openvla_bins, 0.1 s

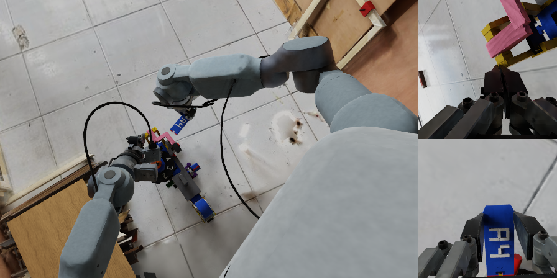R -80 -79 1200, 4 26 96, 80 57 -19, 31. L -210 -12 1094, 7 -44 89, 0 90 44, 2. Camera 1181, 0 -32 -95

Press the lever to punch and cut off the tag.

137 140 125 127 135 150 0 128 128 128 128 128 128 7
